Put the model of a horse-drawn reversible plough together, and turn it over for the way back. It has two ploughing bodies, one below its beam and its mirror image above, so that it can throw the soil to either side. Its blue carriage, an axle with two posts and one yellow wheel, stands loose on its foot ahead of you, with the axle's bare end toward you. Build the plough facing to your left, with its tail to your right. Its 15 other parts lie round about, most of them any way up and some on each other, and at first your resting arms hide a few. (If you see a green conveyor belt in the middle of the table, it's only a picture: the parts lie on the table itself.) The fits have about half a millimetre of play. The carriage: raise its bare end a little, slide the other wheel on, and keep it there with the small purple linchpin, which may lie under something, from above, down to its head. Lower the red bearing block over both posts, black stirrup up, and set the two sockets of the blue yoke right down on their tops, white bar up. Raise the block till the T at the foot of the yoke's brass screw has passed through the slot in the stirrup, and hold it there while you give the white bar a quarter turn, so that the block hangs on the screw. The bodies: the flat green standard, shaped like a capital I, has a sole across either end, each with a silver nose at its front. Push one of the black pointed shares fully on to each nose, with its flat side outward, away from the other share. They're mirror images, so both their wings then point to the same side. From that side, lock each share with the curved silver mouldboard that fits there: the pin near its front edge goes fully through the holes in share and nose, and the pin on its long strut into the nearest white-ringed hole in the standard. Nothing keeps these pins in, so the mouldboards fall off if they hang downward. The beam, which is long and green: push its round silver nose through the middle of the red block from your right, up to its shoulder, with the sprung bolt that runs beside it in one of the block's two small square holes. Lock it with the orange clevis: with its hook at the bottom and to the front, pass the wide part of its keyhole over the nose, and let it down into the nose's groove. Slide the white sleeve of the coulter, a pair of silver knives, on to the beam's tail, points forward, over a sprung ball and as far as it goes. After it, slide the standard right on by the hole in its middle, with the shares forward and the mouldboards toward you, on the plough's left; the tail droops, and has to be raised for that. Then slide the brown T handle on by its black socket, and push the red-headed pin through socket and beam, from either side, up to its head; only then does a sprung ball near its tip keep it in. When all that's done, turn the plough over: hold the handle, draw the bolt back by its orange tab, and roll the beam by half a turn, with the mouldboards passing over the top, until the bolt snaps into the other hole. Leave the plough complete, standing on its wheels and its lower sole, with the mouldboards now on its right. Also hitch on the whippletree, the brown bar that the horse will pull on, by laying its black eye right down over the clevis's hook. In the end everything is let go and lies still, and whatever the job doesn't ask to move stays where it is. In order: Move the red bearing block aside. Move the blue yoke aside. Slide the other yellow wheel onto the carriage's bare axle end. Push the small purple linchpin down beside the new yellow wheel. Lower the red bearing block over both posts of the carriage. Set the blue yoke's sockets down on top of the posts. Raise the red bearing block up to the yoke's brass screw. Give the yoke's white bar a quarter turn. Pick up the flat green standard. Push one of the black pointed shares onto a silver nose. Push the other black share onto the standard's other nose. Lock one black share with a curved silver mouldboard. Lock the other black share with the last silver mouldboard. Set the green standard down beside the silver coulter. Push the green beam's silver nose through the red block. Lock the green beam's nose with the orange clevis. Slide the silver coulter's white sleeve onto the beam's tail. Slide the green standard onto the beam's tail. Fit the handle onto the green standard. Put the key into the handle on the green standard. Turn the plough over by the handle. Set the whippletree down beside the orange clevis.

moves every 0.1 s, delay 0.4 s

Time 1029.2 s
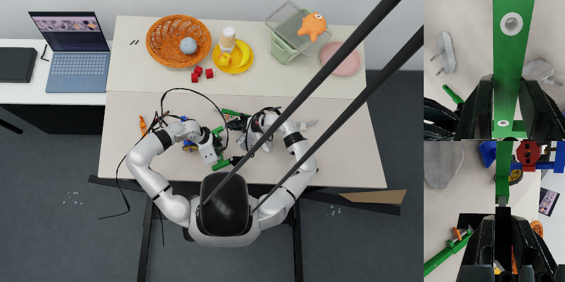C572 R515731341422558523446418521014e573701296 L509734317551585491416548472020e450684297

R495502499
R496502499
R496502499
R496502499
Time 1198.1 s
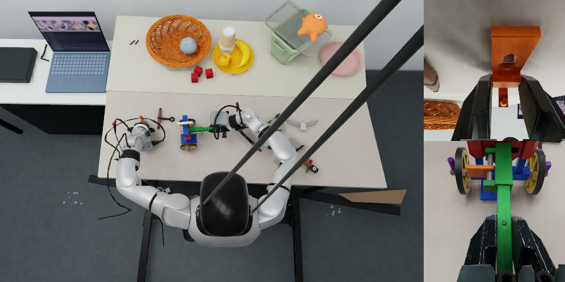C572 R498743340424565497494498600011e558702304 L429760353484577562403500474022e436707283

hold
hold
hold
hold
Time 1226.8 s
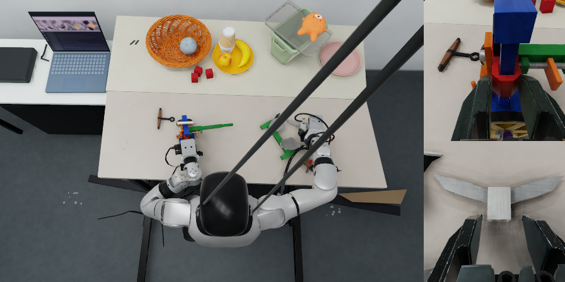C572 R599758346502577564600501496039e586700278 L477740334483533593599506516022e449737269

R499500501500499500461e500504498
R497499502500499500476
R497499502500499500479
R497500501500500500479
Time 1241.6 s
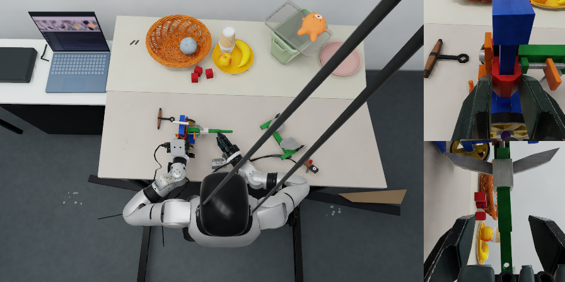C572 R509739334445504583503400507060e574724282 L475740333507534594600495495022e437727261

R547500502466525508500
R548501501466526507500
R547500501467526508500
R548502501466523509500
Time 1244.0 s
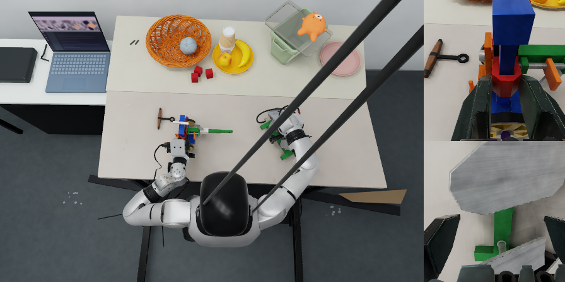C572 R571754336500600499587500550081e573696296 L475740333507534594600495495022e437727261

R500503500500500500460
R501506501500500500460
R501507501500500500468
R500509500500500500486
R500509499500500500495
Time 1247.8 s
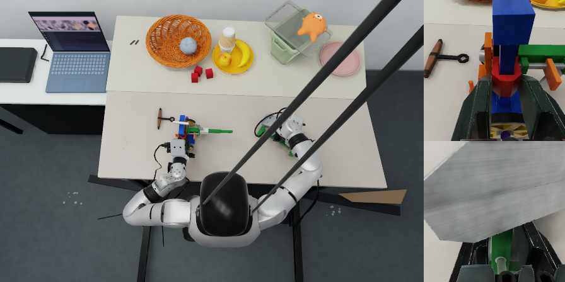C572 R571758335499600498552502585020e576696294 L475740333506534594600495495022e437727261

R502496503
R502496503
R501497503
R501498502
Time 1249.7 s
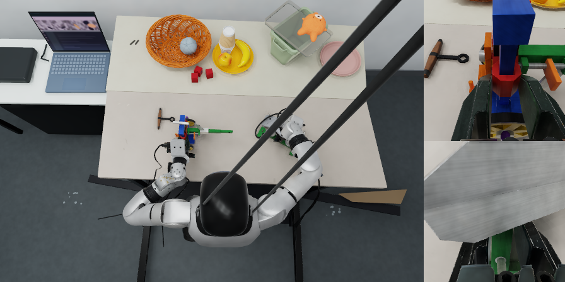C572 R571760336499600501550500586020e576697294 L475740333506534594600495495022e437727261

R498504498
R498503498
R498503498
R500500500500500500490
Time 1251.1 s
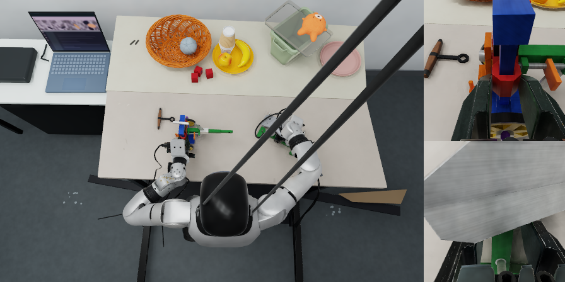C572 R571760337498600501550500587033e576698294 L475740333506534594600495495022e437727261

R500498500
R500496500
R500487500
R501479500
R502475499
R501476498
R501485498
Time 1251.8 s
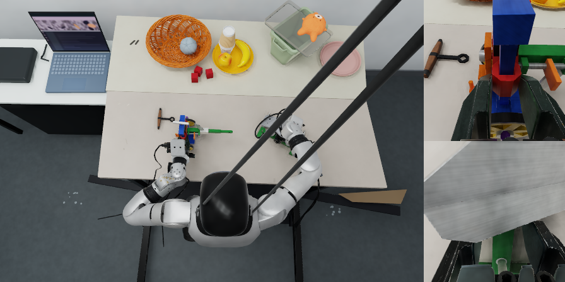C572 R571760337499600501550500587035e576697294 L475740333506534594600495495022e437727261

R502494499
R502500499
R502500500
hold
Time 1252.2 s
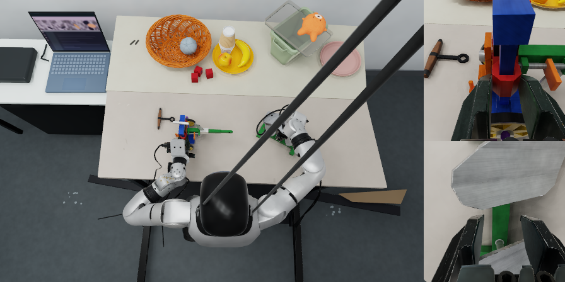C572 R571751337498600502550499586035e577693293 L475740333506534594600495495022e437727261

hold
R502476499502500501540
R502453497505501502540
R504457492516502509533
R504476488525503516514
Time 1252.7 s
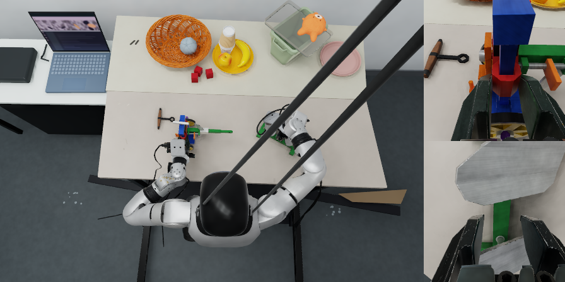C572 R571751337498600501550500586035e577692292 L475740333506534594600495495022e437727261

R500492487533504521505
R492495493537502523500
R490497496537508522500
R491498498536515521500
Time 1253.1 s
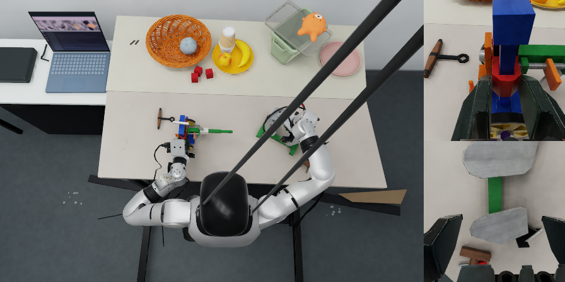C572 R576739335495599513554492584078e581687285 L475740333506534594600495495022e437727261

R496504496530524519500
R501508493525530518500
R505511491519535516500
R509513489515538515500
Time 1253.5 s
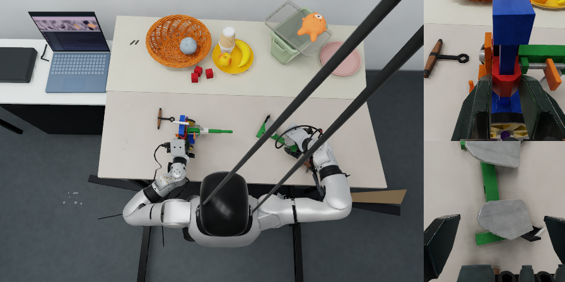C572 R578740330477583550565475572081e588683265 L475740333506534594600495495022e437727261

R509516488510540514500
R510518487508541513500
R510519486506541513500
R511519485505541513500
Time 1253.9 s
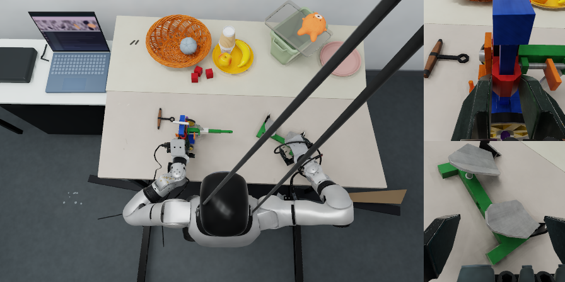C572 R578743328483563576586473542081e587682261 L475740333506534594600495495022e437727261

R512519484505541512500
R512519483505541512500
R508512488503527508500
R507503493502513503500
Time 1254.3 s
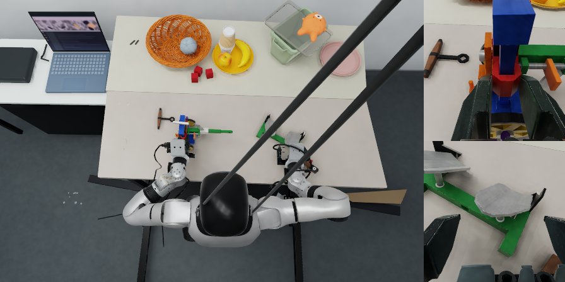C572 R581748325516551585599487489081e589691266 L475740333506534594600495495022e437727261

R505500495500504500500
R502502495
R501503495
R501503495
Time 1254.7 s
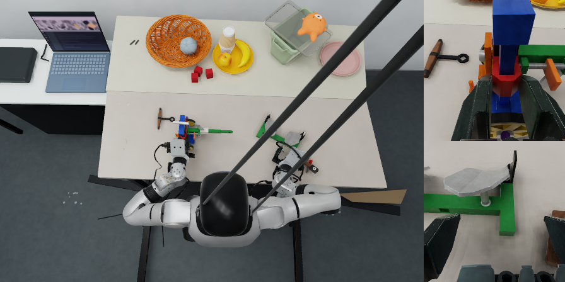C572 R583754322542550576587501451081e589702270 L475740333506534594600495495022e437727261

R500502497
R500501498
hold
hold
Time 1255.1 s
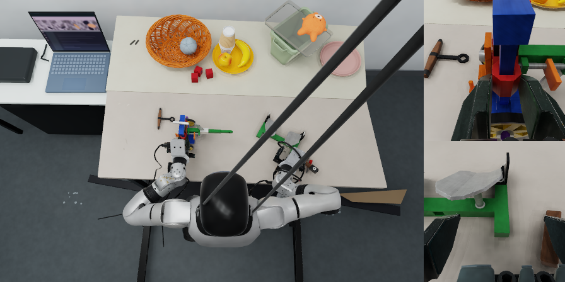C572 R584754321544550575586501449081e589702270 L475740333506534594600495495022e437727261

hold
hold
R500503500500500500460
R500506501499499500460
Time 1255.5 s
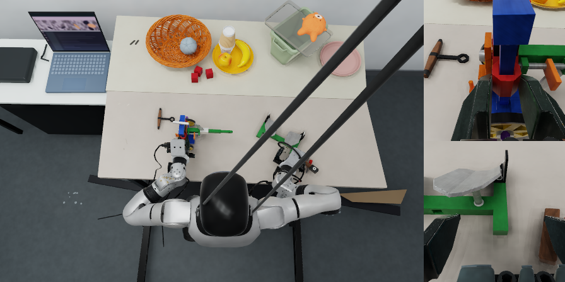C572 R584754321544550575586501449081e589702270 L475740333506534594600495495022e437727261

R500507501499499500464
R501508502499500500483
R501509502499500500494
R502510503
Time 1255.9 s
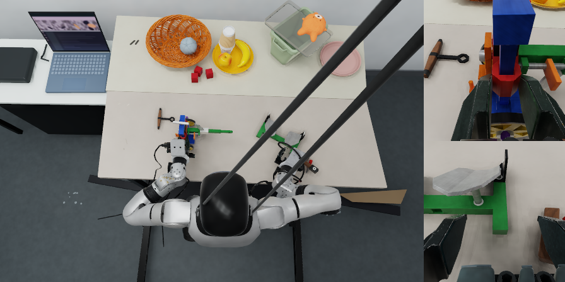C572 R584754321544550575586501449059e589702270 L475740333506534594600495495022e437727261

R503509504
R503508504
R503508504
R502508504
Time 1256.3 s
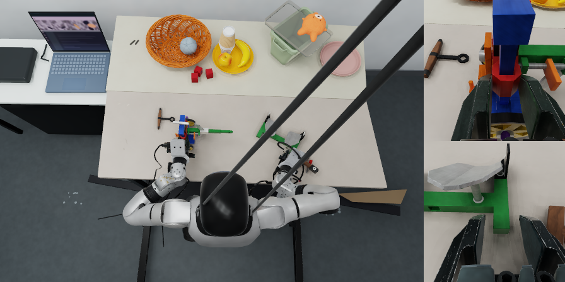C572 R584756321543550575586500450033e589704270 L475740333506534594600495495022e437727261

R502508504
R502505503500501500467
R501503502500501500467
R501501501500501500481
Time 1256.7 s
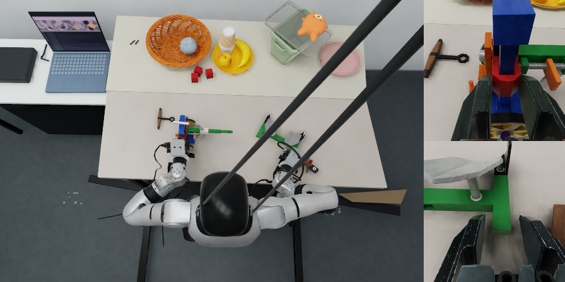C572 R585759322543551575587500450033e588705271 L475740333506534594600495495022e437727261

R500501501500500501484
R500501501500500501484
R500501501500501500484
hold
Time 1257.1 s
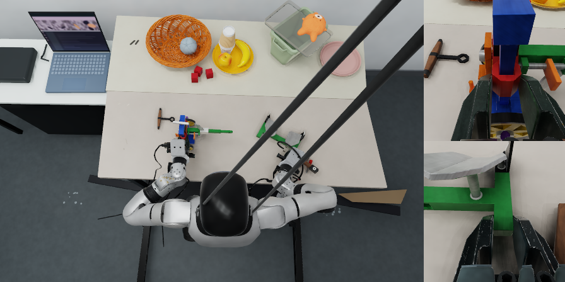C572 R585760323543550575586500450016e588707272 L475740333506534594600495495022e437727261

hold
hold
hold
R500487500 L499500500500504500490
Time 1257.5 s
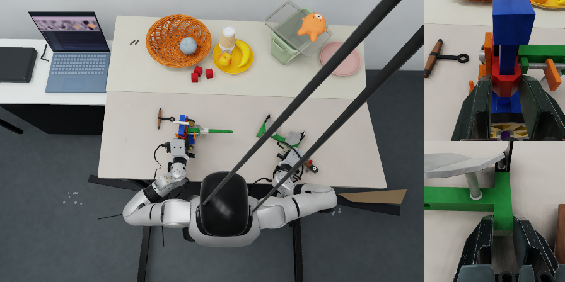C572 R586760323544550575586500449016e588707272 L475740333506534594600495495022e437727261

R500472500500498499490 L498500500500507500490
R506452504501493489490 L497500501500509499490
R510439510503487481490 L498500501500510498490
R509435513504481474490 L498499501500510498490
R505436513503478472490 L497500501500509499490
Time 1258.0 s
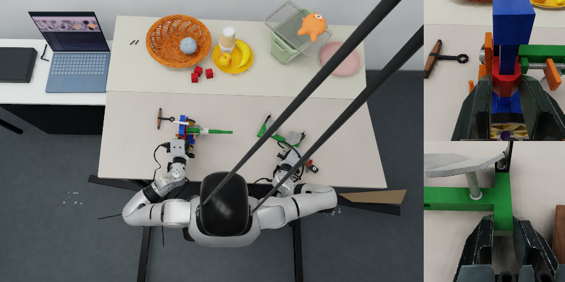C572 R586759323544551574586498449016e588704271 L475740333508534594600496493022e437726261

R495444512504475470490 L497500501499506499490
R489449511506473470490 L498500501
R479458510507471470490
R476460509509470471490
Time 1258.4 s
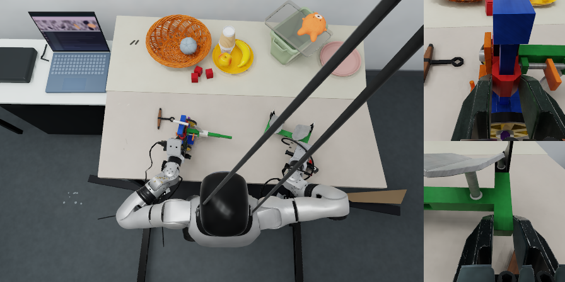C572 R592739325544540580590477462016e589689265 L474740334520534592598495481022e434721258

R471466507509470471490
R470469505509470471490
R465473504510469472490
R463475502510469473490
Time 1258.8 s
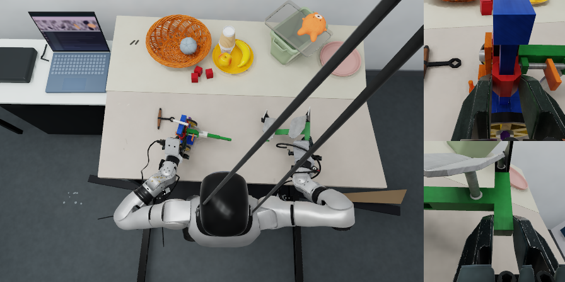C572 R588724328527523594585448489016e586679259 L474740334524534591597494477022e433719258

R458479501511469473490
R456482501512469474490
R449491500513469475490
R445498498514470475490
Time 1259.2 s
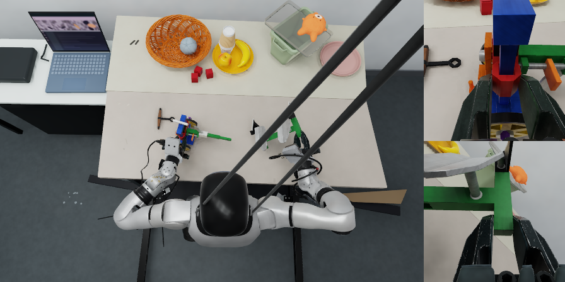C572 R577715329496510599563423510016e585676257 L474740334524534591597494477022e433719258

R440506496515471477490
R438510495516472480490
R438512496515474483490
R441510497516477484490
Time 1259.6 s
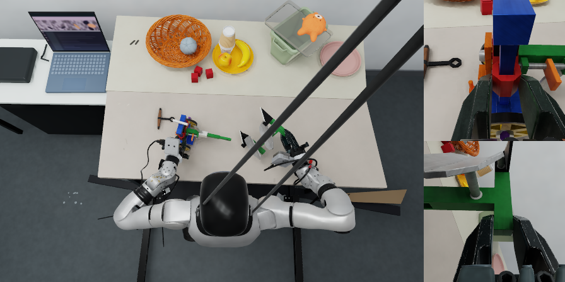C572 R561712329462505592530406518016e585678258 L474740334524534591597494477022e433719258

R454503501512486490490
R465497505508493495490
R482494505504498499490
R491495503
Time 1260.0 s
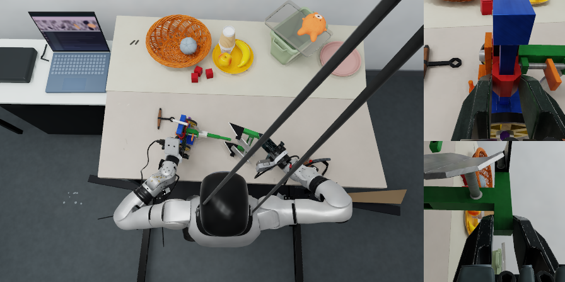C572 R540718327434505575503400509016e588685264 L474740334524534591597494477022e433719258

R497495501
R497495501
R498494501
R498495501
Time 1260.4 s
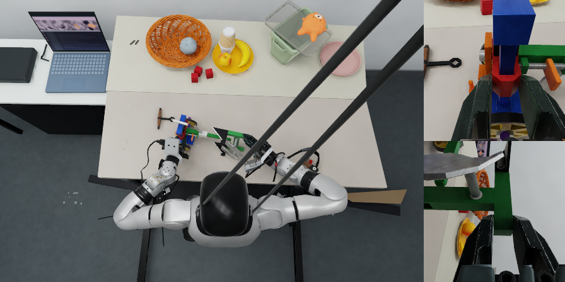C572 R529719327428504569496400502016e589690270 L474740334524534591597494477022e433719258

R498495500
R498495500
R499496500
R500497500
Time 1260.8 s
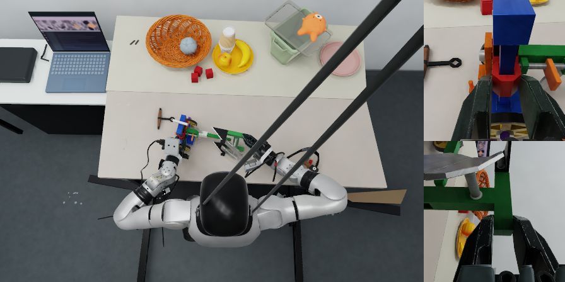C572 R528719328428504569496400502016e589691270 L474740334524534591597494477022e433719258

hold
hold
hold
hold
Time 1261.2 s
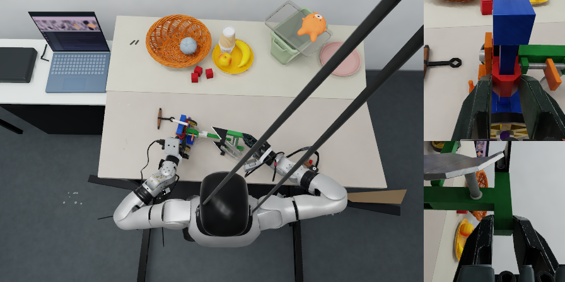C572 R528718328428504569496400501016e589691270 L474740334524534591597494477022e433719258

hold
R497500501
R494500502499501500490
R493500502
R495501501
R498501501
hold
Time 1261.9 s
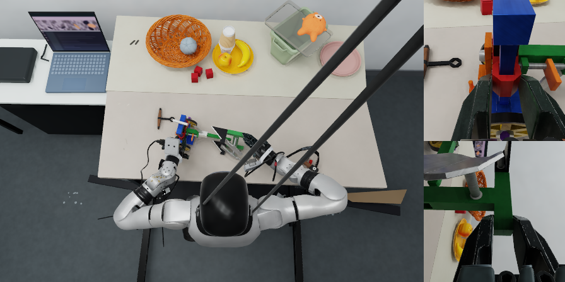C572 R528718328428503569496400500016e589691270 L474740334524534591597494477022e433719258

hold
hold
hold
hold
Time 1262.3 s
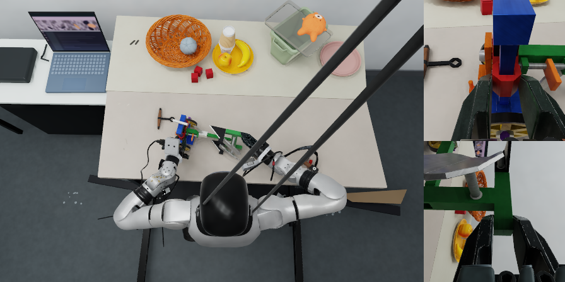C572 R527718328428503569496400501016e589691271 L474740334524534591597494477022e433719258

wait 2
R499500501
R498500501
R497500501
R497500501
R496500500
R496500500
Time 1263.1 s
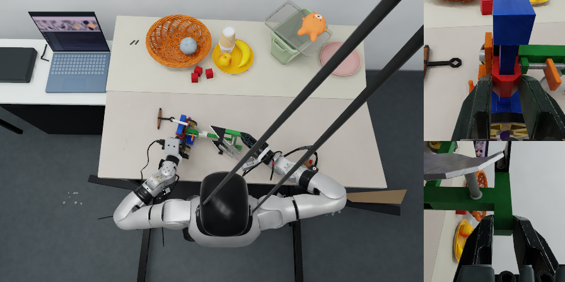C572 R526718328428503569497400502016e589692271 L474740334524534591597494477022e433719258

R497500500
R498500500
hold
hold
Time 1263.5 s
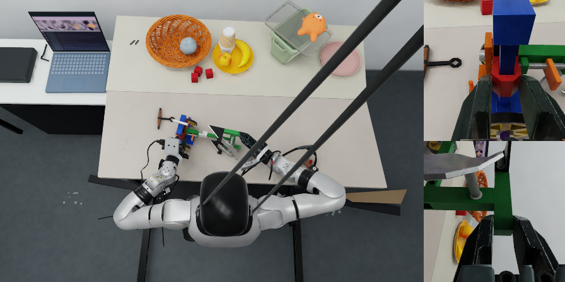C572 R525718329428504569497400502016e588692272 L474740334524534591597494477022e433719258

hold
R496500500
R494500501
R493500502
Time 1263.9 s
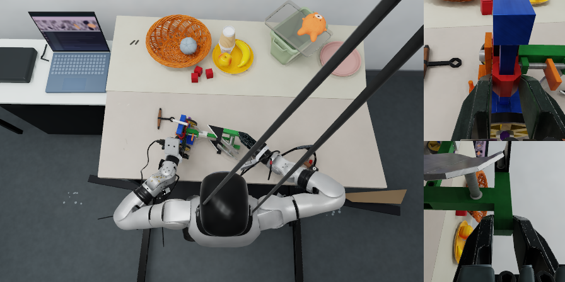C572 R525718329428504569497400502016e588693272 L474740334524534591597494477022e433719258

R494500502
R493500502
R493500501
R493500502500499500490
R493500502
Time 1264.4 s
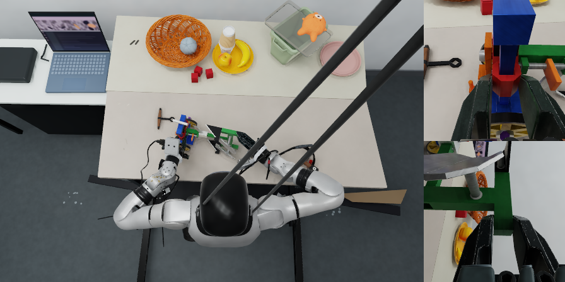C572 R523718329428504569497400502016e588694273 L474740334524534591597494477022e433719258

R494500502
R494500502
R493500502
R493500502
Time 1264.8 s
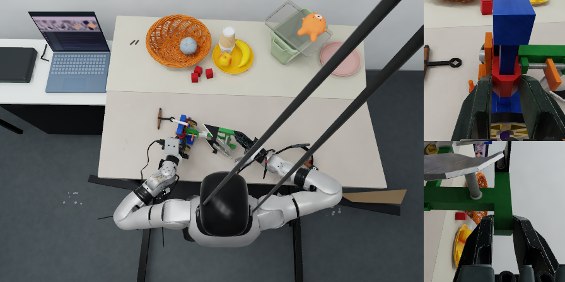C572 R520718330428504569497400502016e588696275 L474740334524534591597494477022e433719258

R493500502
R493500502
R494500501
R495500501
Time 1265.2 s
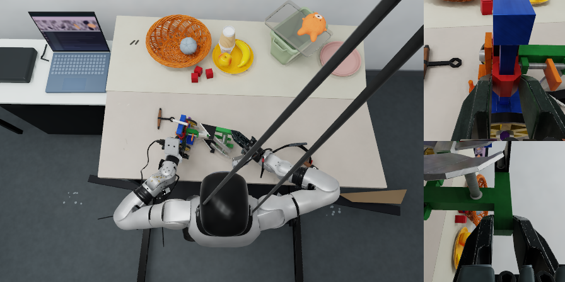C572 R518718331428504569497400503016e587697277 L474740334524534591597494477022e433719258

R495499501
R494499501
R494499500
R495499499
